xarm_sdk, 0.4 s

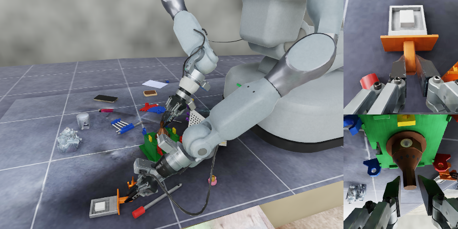R 442 37 142, 63 15 -76, -21 98 1, 25. L 628 257 26, 76 -7 -64, -10 -99 -1, 14. Camera 642 747 584, -28 -83 -48, -95 31 0
right.set_servo_cartesian([441.9, 36.7, 142.3, 179.2, 40.2, -168.3])
right.set_gripper_position(206)
left.set_servo_cartesian([627.9, 256.7, 25.6, -179.0, -50.0, -6.8])
left.set_gripper_position(117)

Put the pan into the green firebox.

right.set_servo_cartesian([404.9, 30.2, 158.2, 178.0, 35.5, -169.9])
right.set_gripper_position(209)
left.set_servo_cartesian([605.3, 263.1, 66.8, -179.3, -49.4, -10.0])
left.set_gripper_position(0)
